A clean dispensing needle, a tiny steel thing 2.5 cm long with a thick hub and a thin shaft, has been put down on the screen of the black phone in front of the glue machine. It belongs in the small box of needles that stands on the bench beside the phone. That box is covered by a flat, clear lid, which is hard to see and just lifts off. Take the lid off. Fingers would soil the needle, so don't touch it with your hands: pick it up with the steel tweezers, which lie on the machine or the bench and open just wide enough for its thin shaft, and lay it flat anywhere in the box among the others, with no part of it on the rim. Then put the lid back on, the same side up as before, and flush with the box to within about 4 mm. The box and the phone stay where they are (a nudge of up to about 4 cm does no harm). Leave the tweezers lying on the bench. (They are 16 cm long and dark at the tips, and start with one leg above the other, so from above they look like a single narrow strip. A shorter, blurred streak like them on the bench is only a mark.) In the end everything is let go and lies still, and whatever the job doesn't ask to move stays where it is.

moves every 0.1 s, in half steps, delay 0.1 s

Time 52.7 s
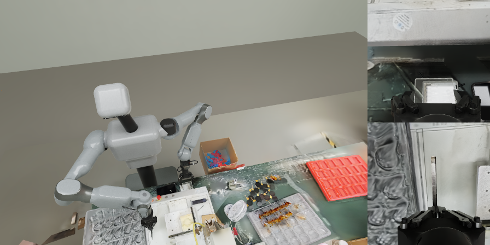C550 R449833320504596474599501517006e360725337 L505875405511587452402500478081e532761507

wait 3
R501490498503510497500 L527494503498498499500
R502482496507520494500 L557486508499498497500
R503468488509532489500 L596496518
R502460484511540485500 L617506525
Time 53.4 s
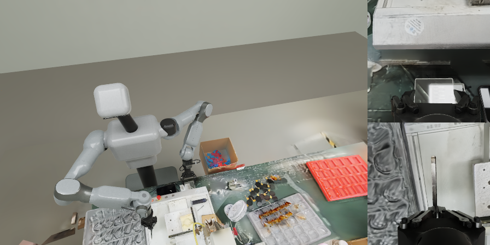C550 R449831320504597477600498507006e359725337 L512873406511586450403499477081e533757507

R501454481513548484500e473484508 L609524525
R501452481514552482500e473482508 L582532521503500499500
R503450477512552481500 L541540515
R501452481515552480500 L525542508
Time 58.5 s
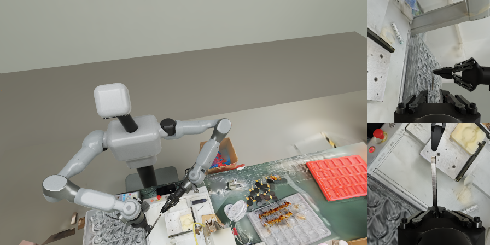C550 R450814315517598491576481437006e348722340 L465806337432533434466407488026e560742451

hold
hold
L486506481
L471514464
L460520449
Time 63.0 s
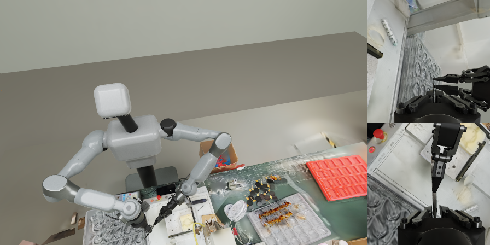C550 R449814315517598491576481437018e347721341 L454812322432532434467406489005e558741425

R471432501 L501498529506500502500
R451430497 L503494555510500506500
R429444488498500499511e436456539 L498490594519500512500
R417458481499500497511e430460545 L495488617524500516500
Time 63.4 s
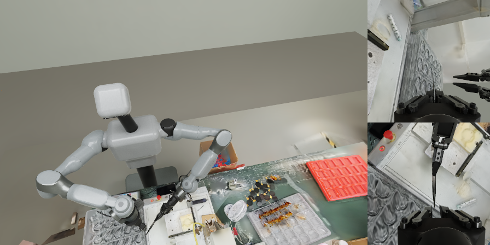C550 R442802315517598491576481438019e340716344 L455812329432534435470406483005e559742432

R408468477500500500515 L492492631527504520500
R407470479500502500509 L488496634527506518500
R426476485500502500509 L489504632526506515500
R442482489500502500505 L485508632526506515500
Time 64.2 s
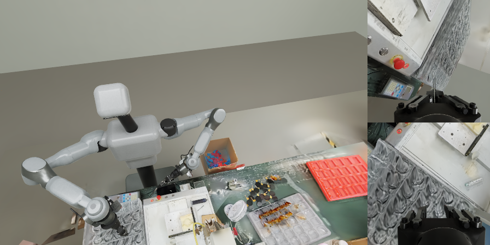C550 R420794309517598490575481437038e323709356 L454819382422545457481417448005e553746481

R502502505 L531570597534500480500e469474554
R502502505e506480507 L545580590536500471500
Re508476508 L562582569537494463500
L575582555535488458500
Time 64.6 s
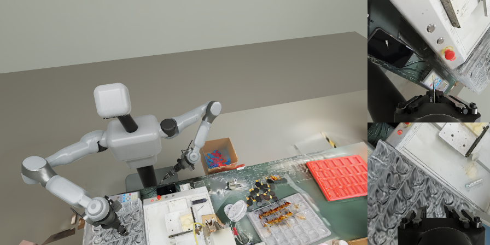C550 R420794309517598491576481437038e324708356 L462835402433568472468438428005e547742493

L569572542529490460500e496510505
L561564536527490466500e506520492
L536546513518494477500
Re508478508 L515534500510498487500
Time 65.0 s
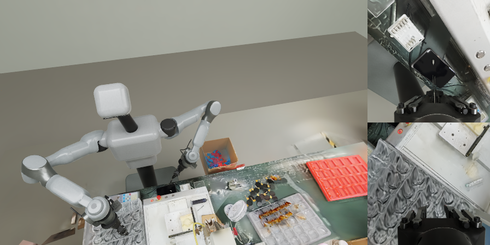C550 R420794309517598490576481438038e324706357 L477850411456588484461465415005e547743492

Re508476508 L503528488505500493500e524516458
L494524482e523514455
L495514487
L500506496
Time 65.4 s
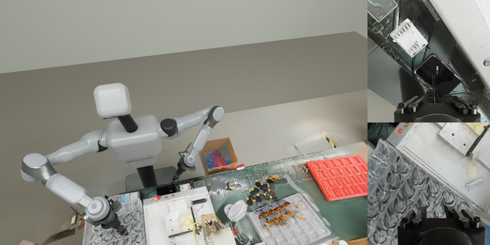C550 R420794309517598490576481438038e325704358 L477855409460591487460470414005e551745484

hold
hold
hold
hold
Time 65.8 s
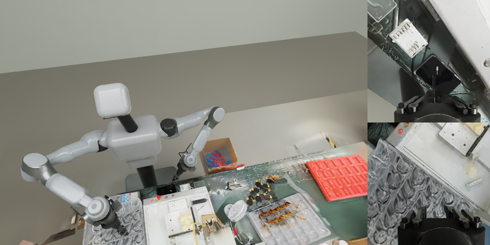C550 R420794309517598491576481438038e325704358 L477855408460591487460470414005e552746483

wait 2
L499502497
L497504497
L495506496
L496508494
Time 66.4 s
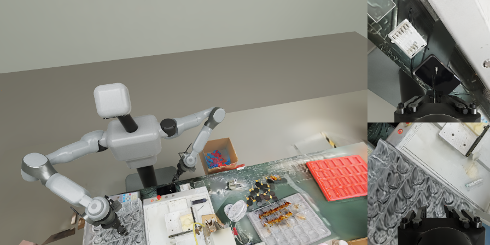C550 R420794309517598491576481438038e325703358 L476856408460591487460470414005e553746481

L496508494
L499508493
L497504497
hold
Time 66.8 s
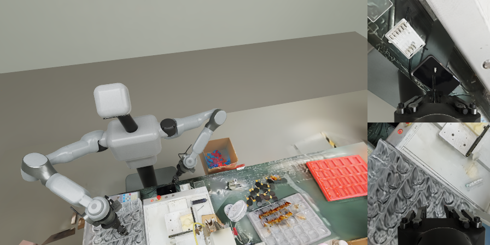C550 R420794309517598491576481438038e325703358 L476857406460591487460470414005e554746477

Le497504507
Le497504507
hold
hold
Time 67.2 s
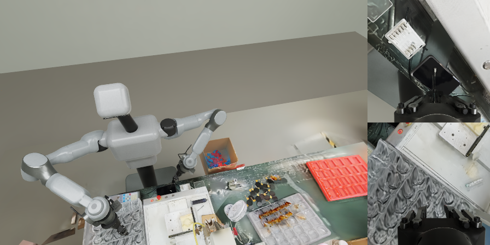C550 R420794309517598491576481438038e325703358 L476857406460591487460470413005e554746477

hold
L499502497
L496504494
L497506492
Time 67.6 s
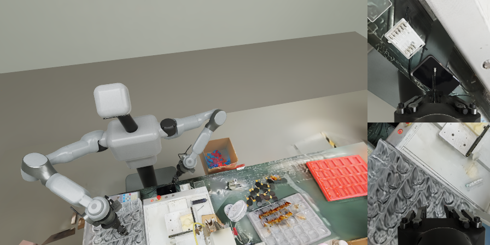C550 R420794309517598491576481438038e325703358 L475857406460591487460470414005e555746476

L499506493
L500508494
L500508494
L502506496
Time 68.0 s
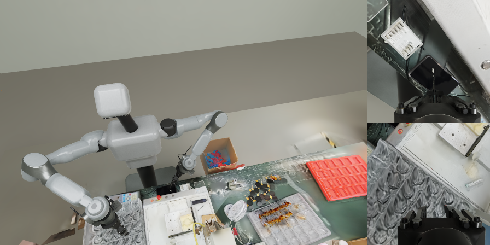C550 R420794309517598491576481438038e325703358 L474858405460591487459470414005e556746473

L503504499
hold
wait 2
L503504499
L501504498
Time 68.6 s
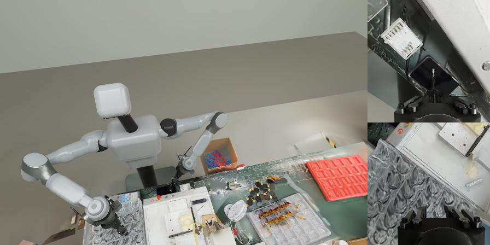C550 R420794309517598491576481438038e325703358 L475859405460591487460470414005e557746471

hold
hold
hold
hold
L500500500500500500495
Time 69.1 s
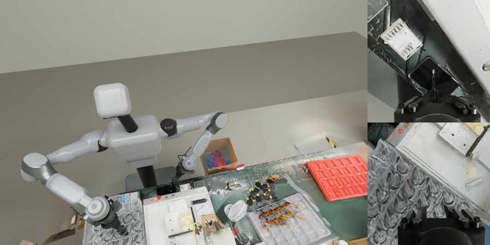C550 R420794309517598491576481438038e325703358 L475859405460591487460470414005e557746471

L500500500500500500495
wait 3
L502500501500500500506
hold
L502488501
L504476500
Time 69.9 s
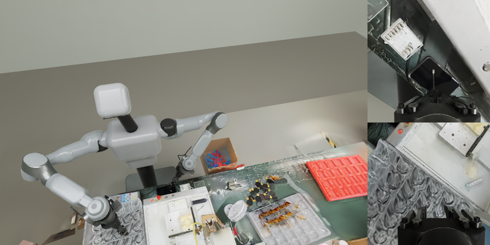C550 R420794309517598491576481438038e325703358 L475859405460591488460471413003e556746472

L510468498
L517468501
L512480498
L502490496
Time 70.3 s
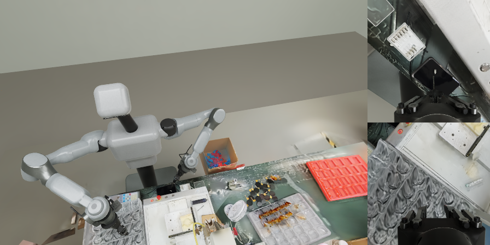C550 R420794309517598491576481438038e325703358 L478855406460591488460471413003e553747481

L496496498
L496496498
L494496498
L494496498
L496498498
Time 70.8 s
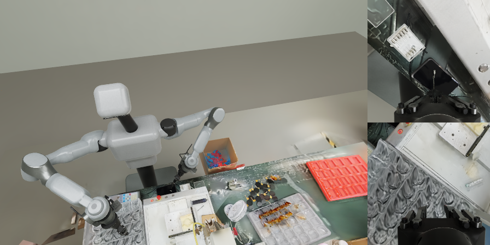C550 R420794309517598491576481438038e325703358 L478854406460591487460470413003e552747483

hold
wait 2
L499508513486498503490
L499516528471498503498
L498528558465494505498
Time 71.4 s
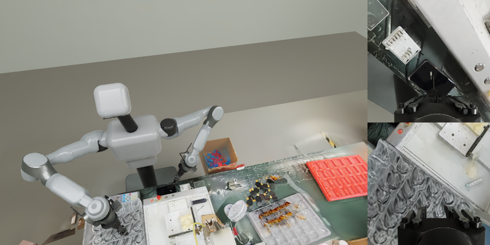C550 R420794309517598491576481438038e325703358 L479855405460589479460462417003e548747489

L496532563458494508498
L501534561467494506498
L504532554477494503498
L504516528488496502498e466498529
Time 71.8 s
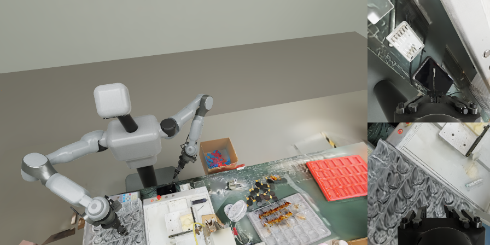C550 R420794309517598491576481438038e325703358 L478859414457577453463438431003e532742510

L506514518e483502515
L504504502
L503502503
L503504503
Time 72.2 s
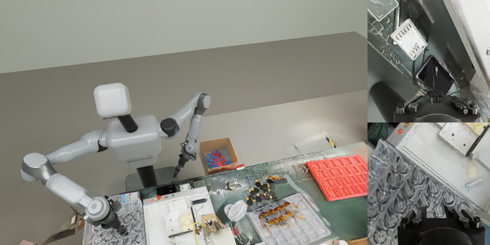C550 R420794309517598491576481438038e325703358 L478861417457576451465436432003e528742513

L503504503
L503502503
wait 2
L500506500
L500510500
L500510500
L501508498
L501508498
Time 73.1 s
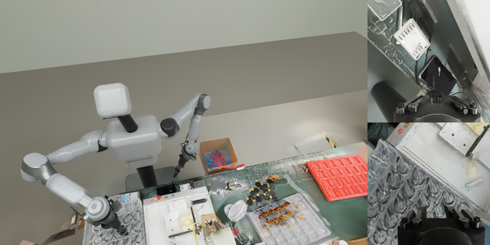C550 R420794309517598491576481438038e325703358 L478863417457576451465436431003e528743513

L502504496
hold
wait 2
L499500497500500500514
L501500498500500500505
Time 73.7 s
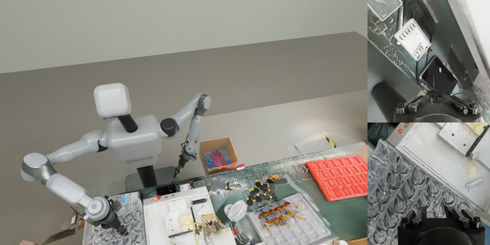C550 R420794309517598491576481438038e325703358 L478864417457576451465436431003e529744513

hold
hold
hold
hold
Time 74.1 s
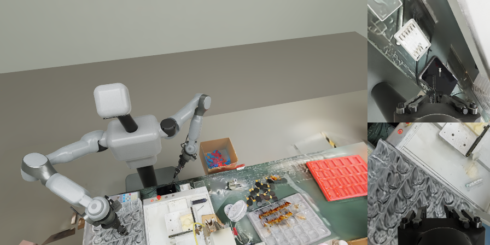C550 R420794309517598491576481438038e325703358 L478864417457576451465436431005e529744512

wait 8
L499492497504500500500
L498486495509502499500
L491478481519504497500
L490476472528504496500
L487468458532506496500
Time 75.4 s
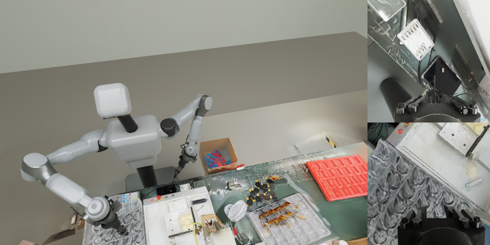C550 R420794309517598491576481438038e325703358 L479862416458582462464446424005e533744508

L489470459535506495500
L490470461528506494500
L491476468526506495500
L493488475516504498500
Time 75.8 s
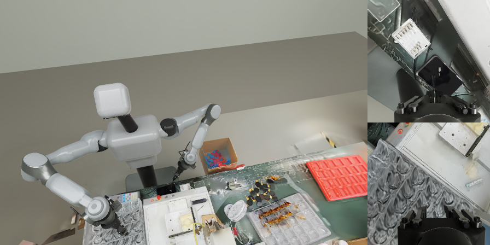C550 R420794309517598491576481438038e325703358 L477857410460590485460468414005e547749491

L498500480505502498500
L498508490
L496510490
L498508495
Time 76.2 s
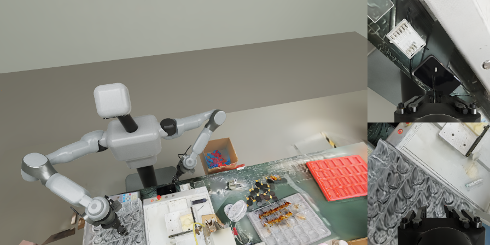C550 R420794309517598491576481438038e325703358 L476857406461591489459472413005e554748478

hold
hold
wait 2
L497502497
L496504494
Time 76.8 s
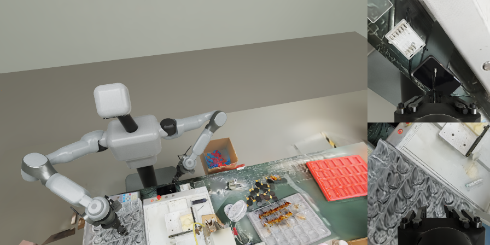C550 R420794309517598491576481438038e325703358 L476857406461591490459473413005e555748475

L497504497
L497504497
L498506495
L498506495
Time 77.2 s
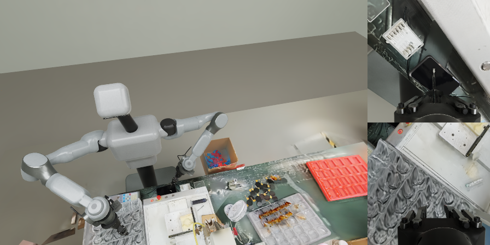C550 R420794309517598491576481438038e325703358 L475858405461591490459473413005e557747471

L499506497
L499506497
L501506498
L502504501
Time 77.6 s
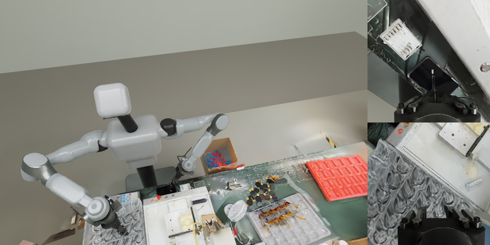C550 R420794309517598491576481438038e325703358 L474859404461591489459472413005e558746467

hold
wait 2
L500498504
L502496505
L500494504
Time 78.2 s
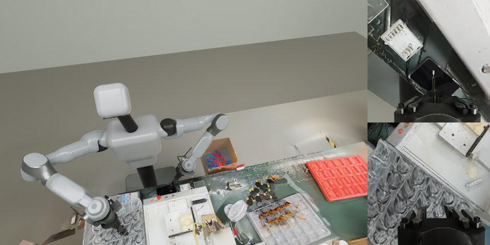C550 R420794309517598491576481438038e325703358 L475860404461592490459473413005e558746467

L500492504
L499494502
L496496498
L496496498
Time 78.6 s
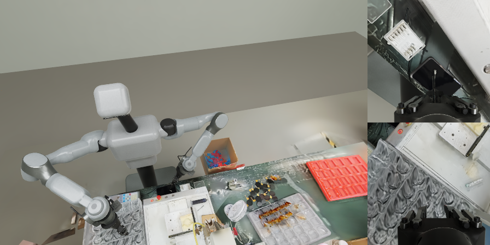C550 R420794309517598491576481438038e325703358 L476859405461592490459473413005e557747471

L496496498
L496496498
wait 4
L501502498
L499504497
L500504496
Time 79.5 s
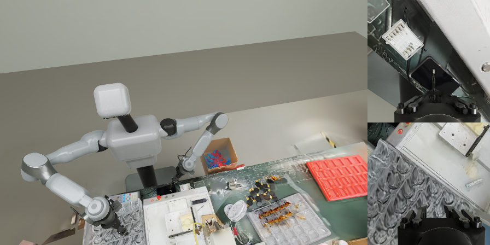C550 R420794309517598491576481438038e325703358 L475859404461591490459472413005e557747470

L502506496
L503506497
L504504500
L504504502
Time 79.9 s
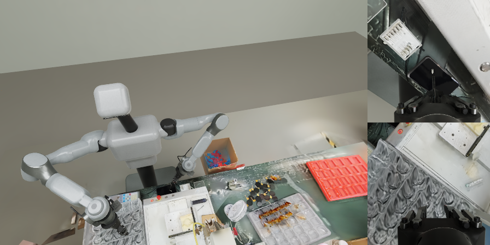C550 R420794309517598491576481438038e325703358 L474859404461591490459472413005e557746468

L504504502
L502504501
hold
hold
hold
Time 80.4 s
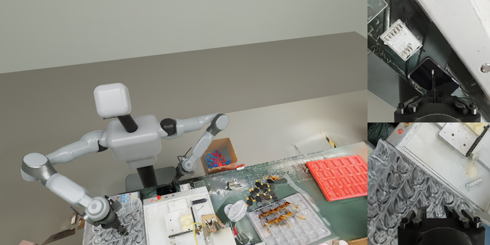C550 R420794309517598491576481438038e325703358 L475859404461591490459473413005e558746467

hold
L500502500
L500504500
L502504501
L502504501
hold
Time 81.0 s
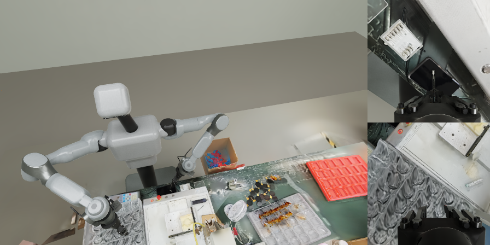C550 R420794309517598491576481438038e325703358 L475860404461591490459473413005e558746467

hold
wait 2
L501504498
L499506497
hold
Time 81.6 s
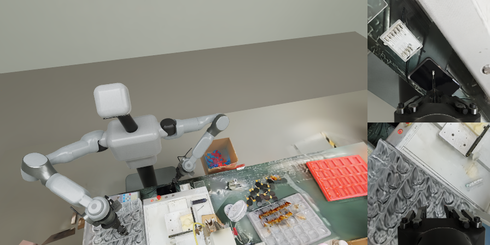C550 R420794309517598491576481438038e325703358 L475860403461591489459473413005e558746466

hold
hold
hold
L503494503
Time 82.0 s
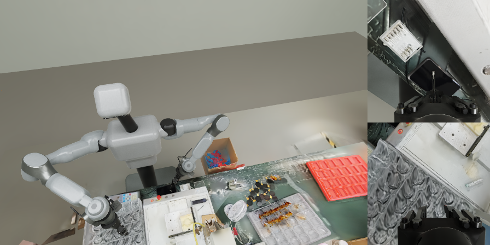C550 R420794309517598491576481438038e325703358 L475861403461591490459473413005e558746466

L506488507496500500500
L502492516480496501500
L499500528469494502500
L494506547463492506500
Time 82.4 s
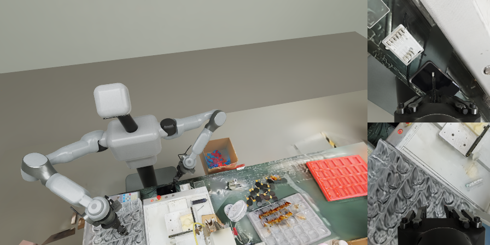C550 R420794309517598491576481438038e325703358 L477861405462590480460465416005e552748481

L498510551459490505500
L500512552468490504500
L503514545477492503500
L503514523487496501500
